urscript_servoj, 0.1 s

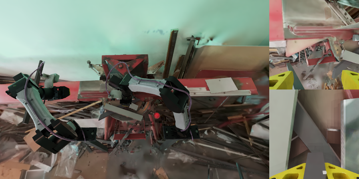R joints 59 110 82 -55 -4 -24, 182 23 67, -1 12 -99, 99 -11 -3, 15. L joints 41 60 64 -87 34 37, 177 342 219, 44 -35 -83, -5 -93 37, 53. Camera -183 -44 919, 47 1 -88, -2 -100 -2
servoj([1.0383, 1.9252, 1.4234, -0.9643, -0.0742, -0.4158]) # right
rq_move(214) # right
servoj([0.7129, 1.0519, 1.1194, -1.5163, 0.5907, 0.6425]) # left
rq_move(112) # left

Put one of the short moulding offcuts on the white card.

servoj([1.0369, 1.8862, 1.4551, -0.9997, -0.0787, -0.4168]) # right
rq_move(255) # right
servoj([0.6155, 0.9226, 1.0924, -1.5690, 0.6117, 0.5156]) # left
rq_move(110) # left
